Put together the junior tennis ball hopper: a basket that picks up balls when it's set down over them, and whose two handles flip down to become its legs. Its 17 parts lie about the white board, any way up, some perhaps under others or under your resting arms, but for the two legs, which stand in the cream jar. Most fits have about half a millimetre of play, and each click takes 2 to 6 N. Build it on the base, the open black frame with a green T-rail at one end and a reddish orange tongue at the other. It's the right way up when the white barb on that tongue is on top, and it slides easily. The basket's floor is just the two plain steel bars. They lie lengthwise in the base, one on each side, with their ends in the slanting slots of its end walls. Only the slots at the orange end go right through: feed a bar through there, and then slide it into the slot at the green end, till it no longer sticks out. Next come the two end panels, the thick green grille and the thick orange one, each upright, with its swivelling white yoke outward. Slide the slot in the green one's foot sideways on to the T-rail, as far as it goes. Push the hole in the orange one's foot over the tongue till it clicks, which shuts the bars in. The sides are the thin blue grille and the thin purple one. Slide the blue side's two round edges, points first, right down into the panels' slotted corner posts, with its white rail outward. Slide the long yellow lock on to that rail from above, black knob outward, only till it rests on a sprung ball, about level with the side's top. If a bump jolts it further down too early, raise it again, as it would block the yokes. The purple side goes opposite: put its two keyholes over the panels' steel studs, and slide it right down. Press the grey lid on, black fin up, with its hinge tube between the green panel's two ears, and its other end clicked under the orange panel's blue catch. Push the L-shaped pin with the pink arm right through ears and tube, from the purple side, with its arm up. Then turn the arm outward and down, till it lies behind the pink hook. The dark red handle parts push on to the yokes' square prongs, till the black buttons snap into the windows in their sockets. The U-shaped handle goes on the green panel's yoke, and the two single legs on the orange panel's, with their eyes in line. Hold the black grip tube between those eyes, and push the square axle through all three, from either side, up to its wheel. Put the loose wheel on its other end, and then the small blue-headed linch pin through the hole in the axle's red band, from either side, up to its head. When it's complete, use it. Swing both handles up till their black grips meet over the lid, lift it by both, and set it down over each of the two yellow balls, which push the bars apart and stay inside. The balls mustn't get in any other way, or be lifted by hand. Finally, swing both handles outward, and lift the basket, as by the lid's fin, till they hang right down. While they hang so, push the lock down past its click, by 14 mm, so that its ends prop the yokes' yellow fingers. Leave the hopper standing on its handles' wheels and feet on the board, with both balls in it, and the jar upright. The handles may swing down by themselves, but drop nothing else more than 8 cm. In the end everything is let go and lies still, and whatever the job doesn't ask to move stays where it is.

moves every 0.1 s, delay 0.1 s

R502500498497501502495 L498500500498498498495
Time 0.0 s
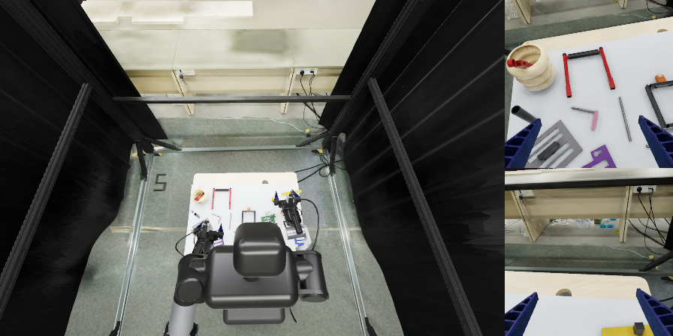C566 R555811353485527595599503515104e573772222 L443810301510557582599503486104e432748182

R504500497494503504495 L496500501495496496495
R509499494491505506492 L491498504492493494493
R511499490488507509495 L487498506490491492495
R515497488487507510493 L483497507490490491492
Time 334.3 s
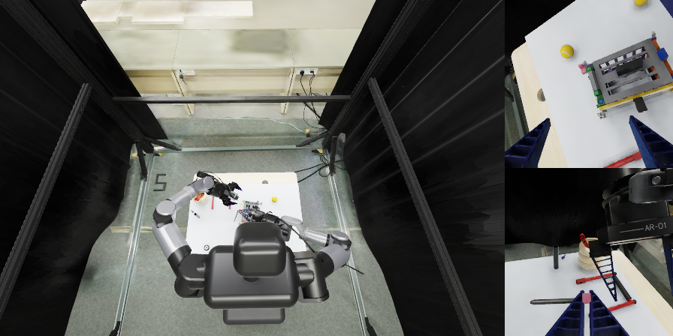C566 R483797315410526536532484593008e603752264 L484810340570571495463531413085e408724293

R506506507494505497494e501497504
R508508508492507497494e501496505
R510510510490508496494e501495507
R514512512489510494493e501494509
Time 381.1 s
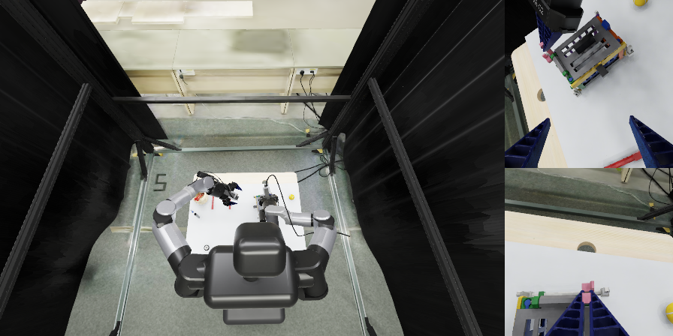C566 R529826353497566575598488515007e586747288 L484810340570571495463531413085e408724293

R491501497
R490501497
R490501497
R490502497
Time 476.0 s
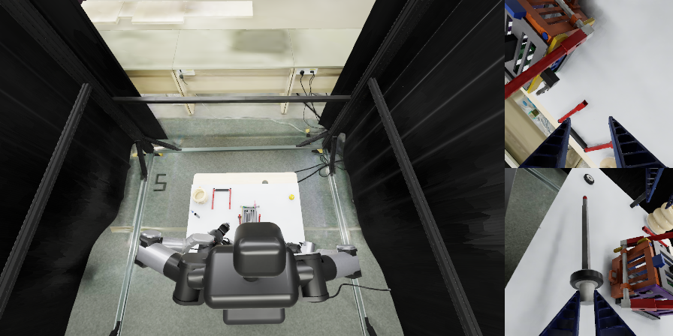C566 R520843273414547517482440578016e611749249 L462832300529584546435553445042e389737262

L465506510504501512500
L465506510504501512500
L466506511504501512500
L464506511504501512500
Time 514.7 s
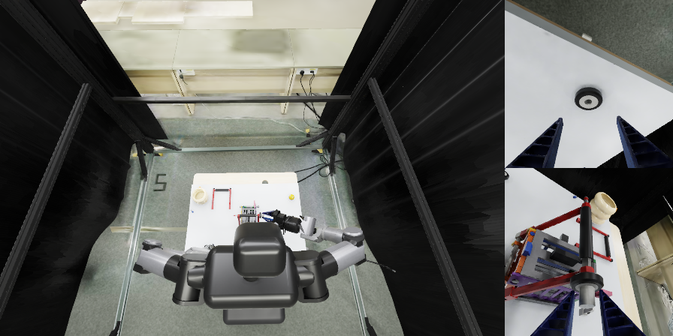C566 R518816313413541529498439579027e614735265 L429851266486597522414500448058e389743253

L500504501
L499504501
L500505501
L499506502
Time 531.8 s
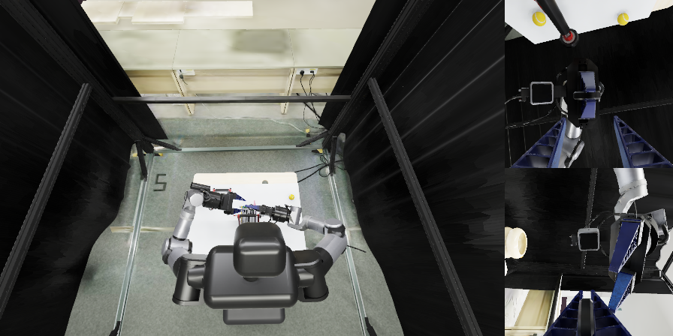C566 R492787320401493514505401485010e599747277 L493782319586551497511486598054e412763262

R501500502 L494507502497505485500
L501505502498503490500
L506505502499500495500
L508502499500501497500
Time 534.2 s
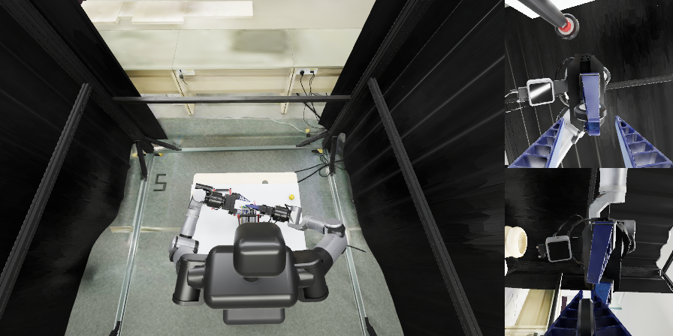C566 R492787321401493514505401485010e599747277 L499786319594533489516486598055e419766264

L504502500
L505502499
L503502499
L503502499
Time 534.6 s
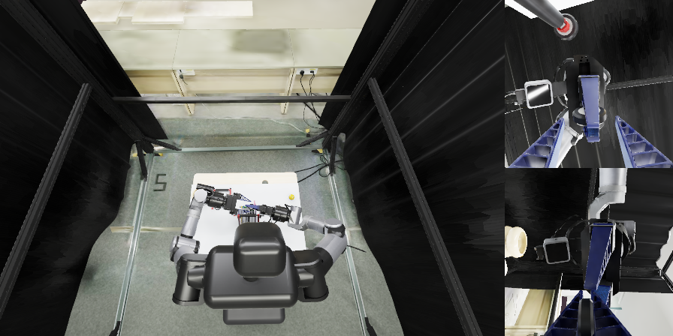C566 R492787321401493514505401485010e599747277 L501787319594533489516486598055e420766264

L504502499
L505502499
L503501499
L503502499
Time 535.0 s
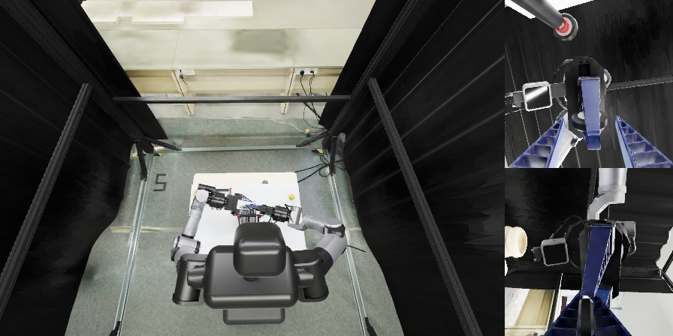C566 R492787321401493514505401485010e599747277 L503788319594533489516486598055e421766264

L504502499
L505502499
L503502499
L503502499
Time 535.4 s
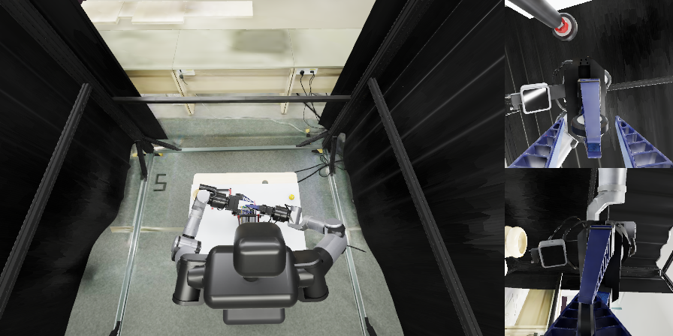C566 R492787321401493514505401485010e599747277 L504788318594533489516486598055e421767264

L504502499
L504502499
L503502499
L503502499
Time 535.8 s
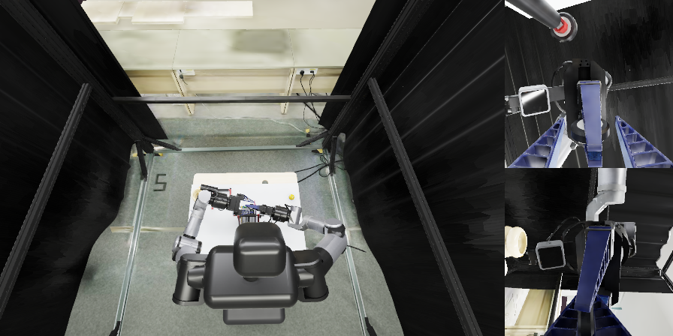C566 R492787321401493514505401485010e599747277 L506789318594533489516486598055e422767264

L502501500
hold
hold
hold
L500501500500500501460
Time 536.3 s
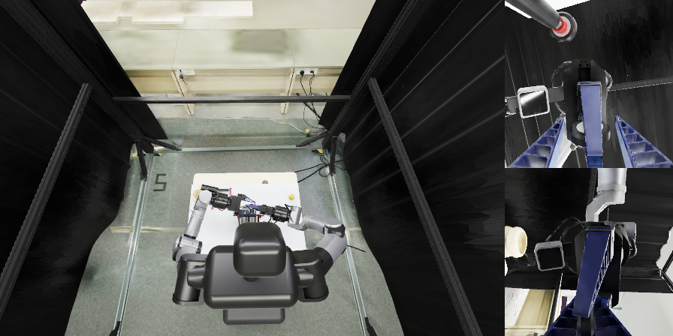C566 R492787321401493514505401485010e599747277 L506789318594533489516486598055e423767264

L500501500500500501460
L500500500500501500460
L499500500500501500466
L499500499500500500466
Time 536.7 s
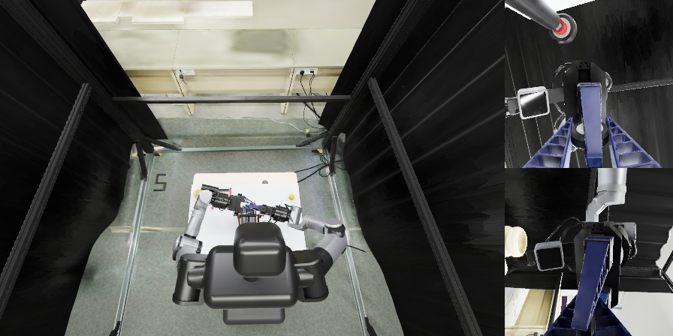C566 R493787321401493515505401485010e599747277 L507789318594534489517486598036e423767264

L499500499500500500466
hold
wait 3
R500500500500500500515
R500500500500500500515
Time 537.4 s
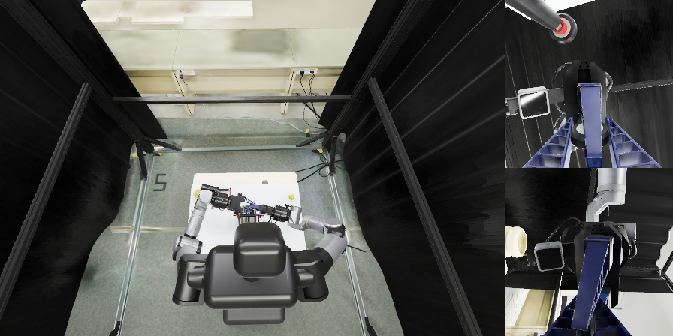C566 R493787321401493514505401485011e599747277 L507789318594534489517486598036e423767265

R500500500500500500512
hold
hold
hold
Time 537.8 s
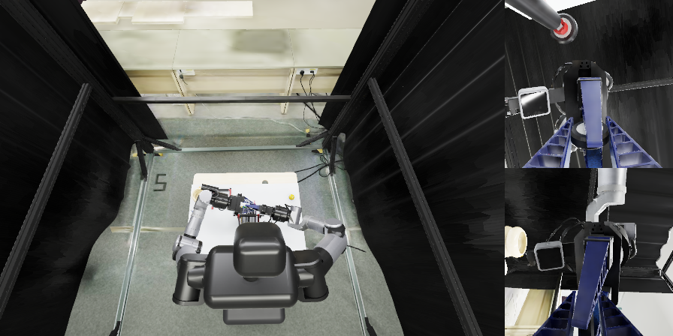C566 R493787321401493514505401485024e599747277 L506789318594534489517486598036e422767264

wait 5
R512501498
R523502496
R530505495 L491495500
R529504494 L482490500500499501490
R519504497497501499500 L473489500502497506490
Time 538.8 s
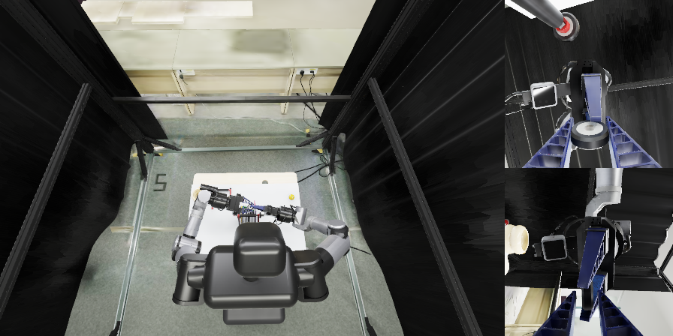C566 R501787319401493514505401484024e602745275 L504788318593534489517486598036e421766264

R508504499494501499500 L468489499503497509490
R502502499495501500500 L477493499503498507490
R504504499491502499505 L481497499503496510490
R506506498485504497505 L478499499503494515490
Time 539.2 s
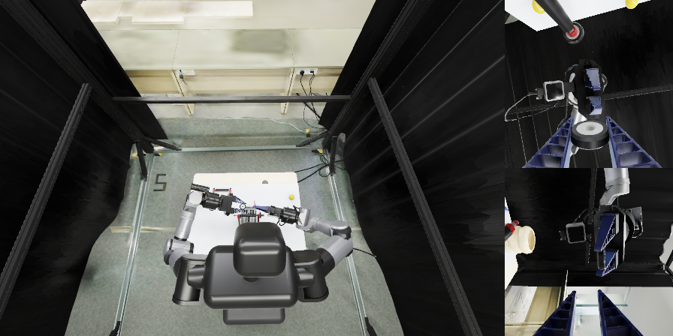C566 R505788319401495516504400492025e605742274 L493785317589544494514486598036e412763260

R508507496483504497506 L476499500505494516490
R509507495482503498500 L478501499506495516490
R511509496482503497505 L479504499505494516490
R512509496483504497500 L480504499505494516490
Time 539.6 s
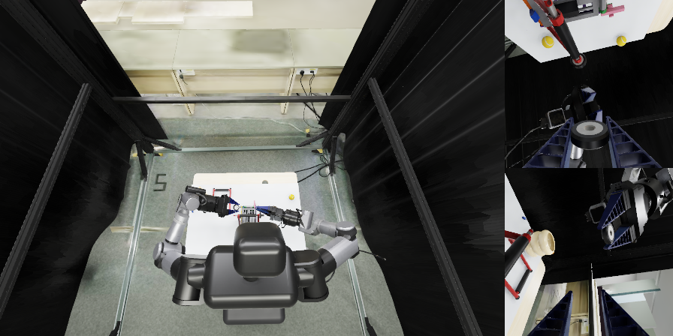C566 R508791318402504521499401514032e609738272 L484785317578562502509485598036e404760257

R513510496484504497500 L480506499505494516490
R513511495483503497500 L480508498505495516490
R514511496483503497500 L482510497504495517490
R514511495484504497500 L483511497504495517490
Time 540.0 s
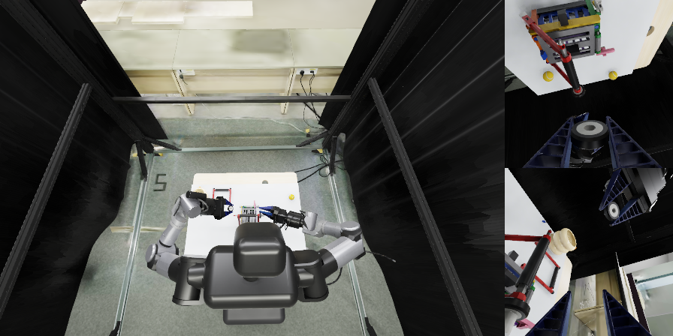C566 R514796316404516524495409541035e613731271 L474789316558581514503481598036e398755255

R515512495484504497500 L485511498505495516490
R515512495483503498500e502484506 L485512498505495516490
R515511496483503497500e502484507 L487513497504495516490
R514511496483504497500 L489514498504495516490
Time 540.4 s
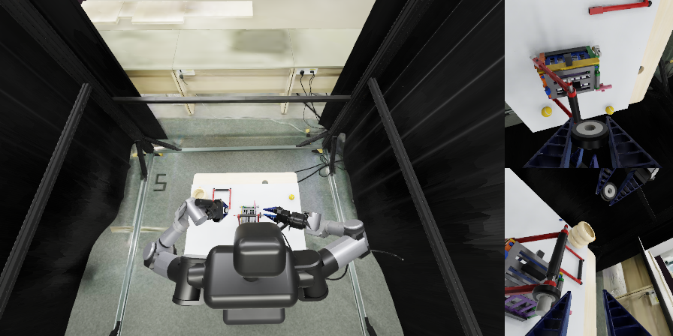C566 R520801315406526523494423563035e614725272 L466794315534591523499476597036e397752256

R513511496484504497500 L491515498504495516490e502494515
R513511496483503497500 L493516497504495515490e504494518
R513510496484503497500 L493517498505496516490
R512509497484503496500 L496517497504496516490
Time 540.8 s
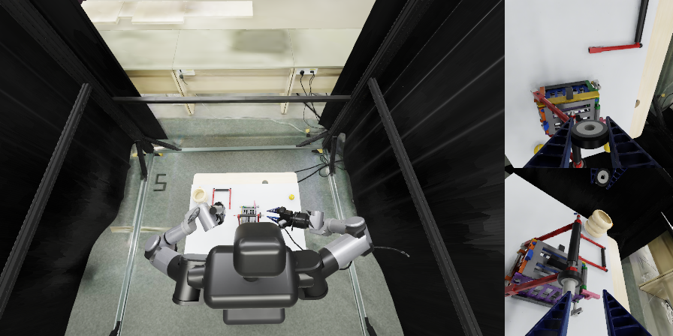C566 R525806313409536520494442581035e615720274 L461801314509595529496471596036e399752262

R510508497483503496500 L500518497504495516490e522504526
R509506498484503497500e500492502 L500520498504495516490e524502528
R505506499488502498500e501498499 L503522499503497513490
R501504503493502498500 L506521499502498509490
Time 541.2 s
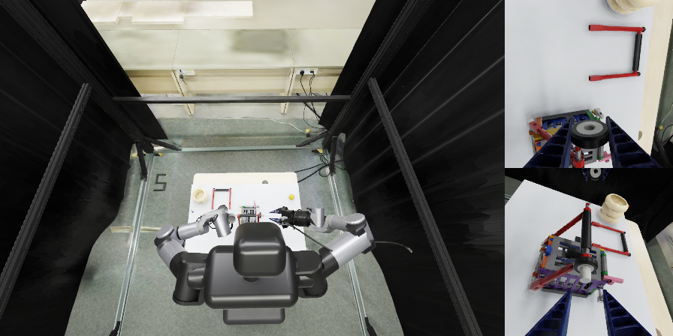C566 R529809311412546514495463593035e614716277 L460809313484593534496465594036e407754271

R498503501495502499500 L506518499501498507490e516497518
R498502500496501499500 L504514501502499506490e513494518
R499502499 L503507501501500503490
R498501500e502506495 L504505501
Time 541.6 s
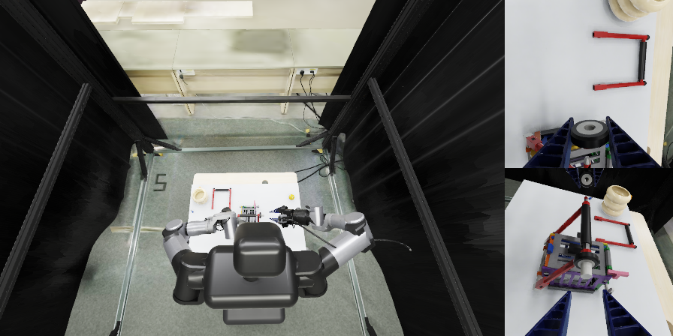C566 R529810312413548512497470595035e614716278 L461816313474590534497464593036e413754277

R497502500e502507494 L505506501
R498501502 L505507501e505491512
R498502501 L505506501501500501490e504488515
R498502501 L502504503
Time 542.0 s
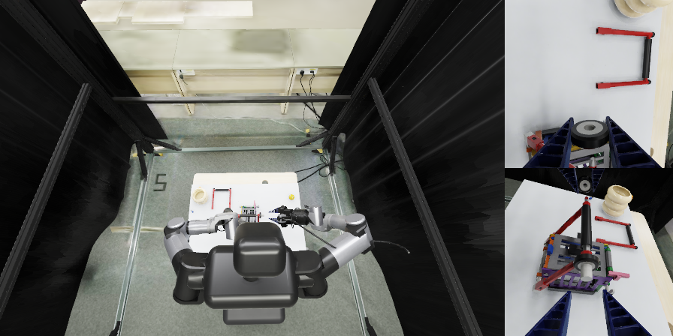C566 R528811312413549512497471596035e614717277 L462819312474590534496464593036e414753279

R498502501 L504505501
R498501501499500500500 L504504501
R499501501 L504503501e504490511
L503502501e503490511
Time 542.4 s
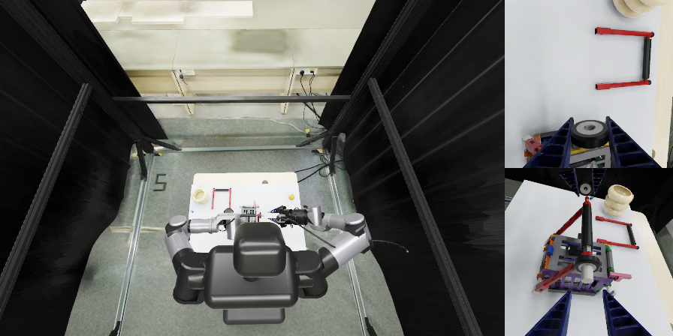C566 R527812312413549512497471596035e613718277 L463821312473590534497464593036e416752281

L500499503
hold
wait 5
R497502500
R495503500500501501500
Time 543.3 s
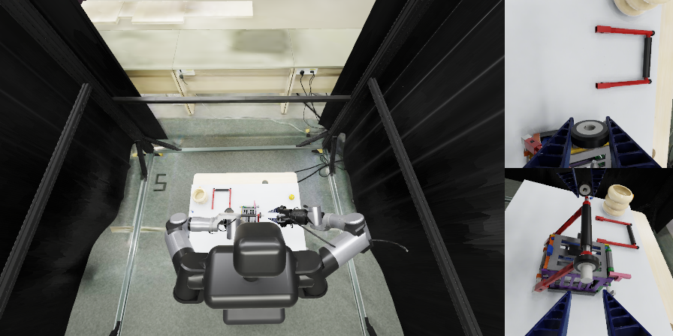C566 R527812312413549511497472596035e613718278 L464821313473590535497463593036e416749284

R494504501
R494504501499501500500
R495503502
R495502502
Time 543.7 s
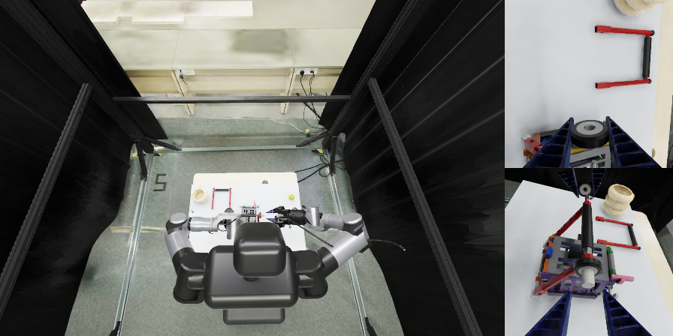C566 R524813312413548512497472596035e612720278 L464821313473590535497463593036e416749284

R494503502
R494503502
R495503502
R495504502
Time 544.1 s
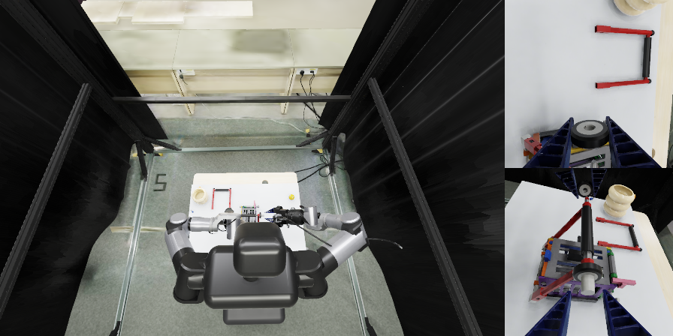C566 R522814312413548512498472596035e611722279 L464821313473590535497463593036e416749284

R495503501
R495503501
R494503502
R495503502
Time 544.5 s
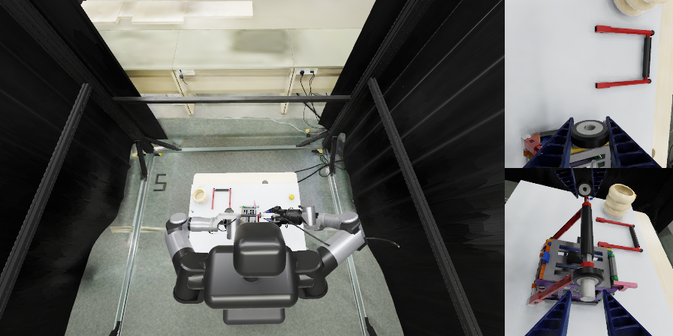C566 R520816312413548512498472596035e610723280 L464821313473590535497463593036e416749284

R497502501
R497502501
R498502501
hold
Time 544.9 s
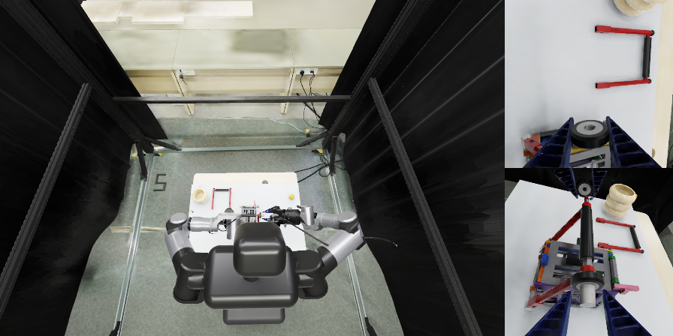C566 R518817313413548512498472596035e609724280 L464821313473590535497463593036e416749284

hold
hold
hold
R500500500500500500466
R500500500500500500466
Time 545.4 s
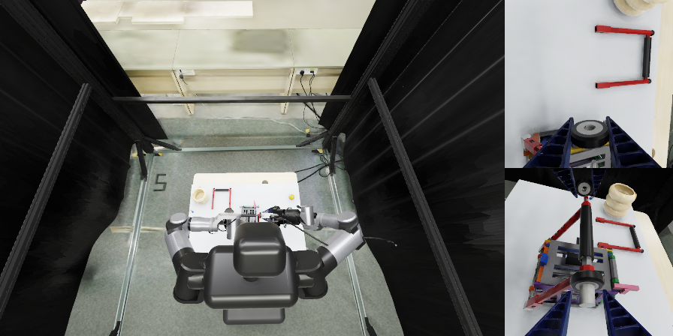C566 R518817313413548512498472596028e609725280 L464821313473590535497463593036e416749284

R500500500500500500480
R500500500500500500486
R500500500500500500486
R500500500500500500486
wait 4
L503500501
L505500502499500501490
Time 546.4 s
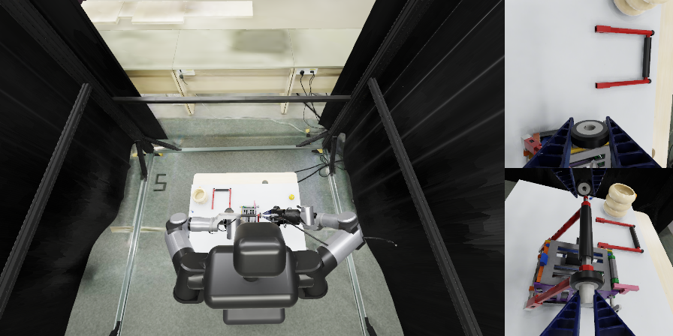C566 R518817313413548512498472596015e609725280 L464821313473590535497463593036e416749284

L507500501
L506500501e509489513
L506500500e508486515
L504499502
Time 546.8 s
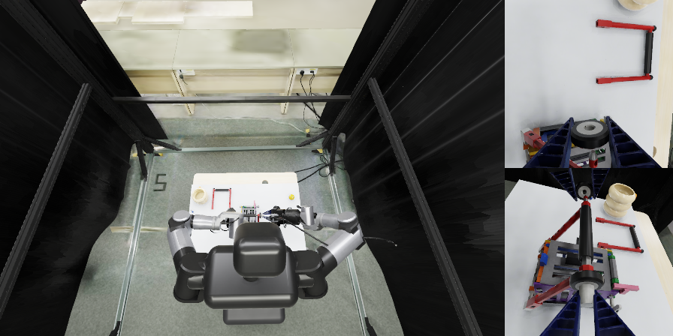C566 R518817313413548512498472596015e609725280 L467821313473590534497464593036e419748287

L503500500
L504501499
L505501499e508488512
L503501499e507484514
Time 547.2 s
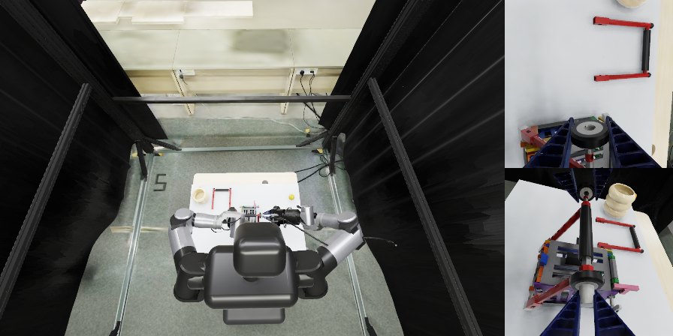C566 R518817313413548512498472596015e609725280 L468821313473590534497464593036e421746289

L500499502
hold
hold
hold
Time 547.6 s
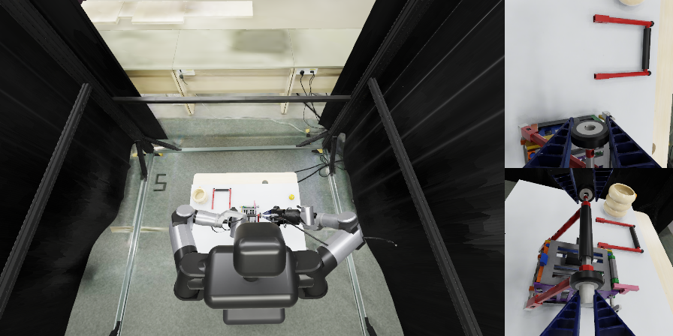C566 R518817313413548512498472596015e609725280 L469821314473590534498464593036e422743292

L499501499499501500490
hold
hold
Le501493505
Le501493505
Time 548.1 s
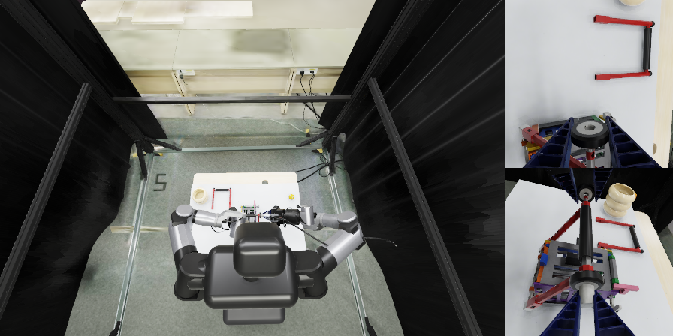C566 R518817313413548512498472596015e609725280 L469821313473590534498465594036e422742292

hold
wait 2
L501499500
hold
hold
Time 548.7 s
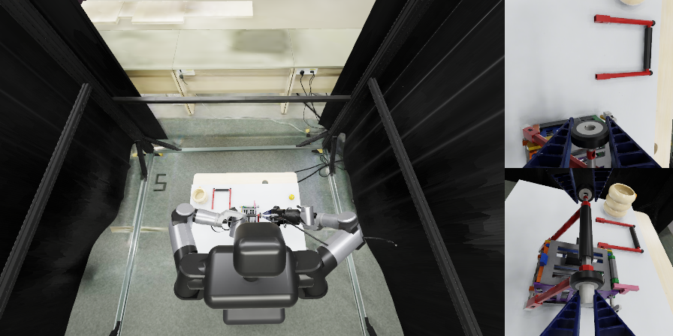C566 R518817313413548512498472596015e609725280 L469821313473590534499465594036e422741293

Le502493504
Le502493504
hold
hold
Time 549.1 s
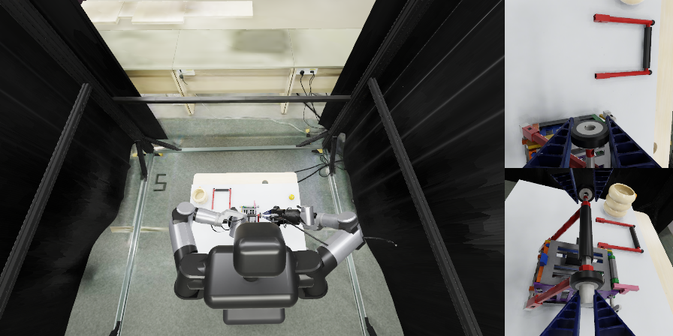C566 R518817313413548512498472596015e609725280 L469820314473590534499465593036e423739295

hold
L501500500
L502500500
L503500500
L503500500e507490507
L503500500e508487509
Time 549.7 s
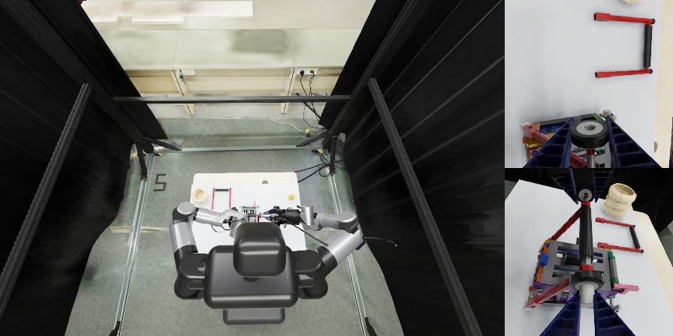C566 R518817313413548512498472596015e609725280 L470821313473590533498465594036e424739295

L503500502
L503501500
L503500500
L503500500e506491506
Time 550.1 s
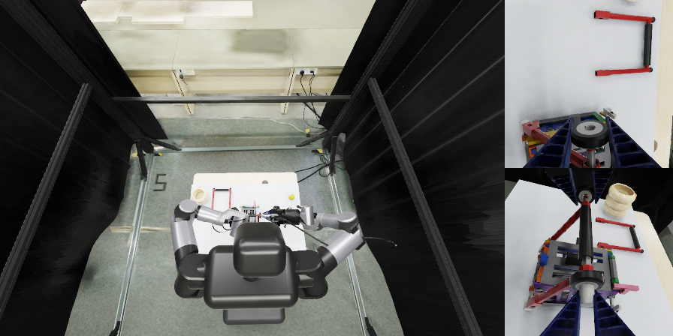C566 R518817313413548512498472596015e609725280 L471821313473590534499465594036e426736297

L503500501e508489507
L504500501
L503500500
L503500500
